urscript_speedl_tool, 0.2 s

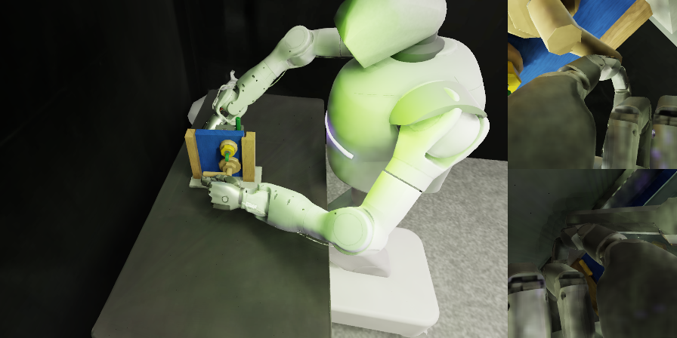R -151 802 851, 14 91 -40, 99 -16 -1, 0, tips -43 -89 190, -42 -92 190, -29 -73 101, -9 -76 96, 11 -84 87. L -151 745 685, -48 34 80, -86 -3 -50, 0, tips -37 93 186, -39 98 187, -23 80 98, -2 81 92, 15 86 84. Camera 826, 0 72 70, 100 0 0

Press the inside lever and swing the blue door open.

speedl(in_tool([0.004, -0.007, 0.001, -0.07, -0.01, -0.07]), a=5) # right
rq_move(255) # right
set_thumb([0.000, 0.000, 0.000]) # right
set_index([0.000, 0.000, 0.000]) # right
set_middle([0.000, 0.000, 0.000]) # right
set_ring([0.000, 0.000, 0.000]) # right
set_little([0.000, 0.000, 0.000]) # right
speedl(in_tool([-0.002, -0.008, 0.000, 0.00, 0.00, 0.00]), a=5) # left
rq_move(255) # left
set_thumb([0.000, 0.000, 0.000]) # left
set_index([0.000, 0.000, 0.000]) # left
set_middle([0.000, 0.000, 0.000]) # left
set_ring([0.000, 0.000, 0.000]) # left
set_little([0.000, 0.000, 0.000]) # left
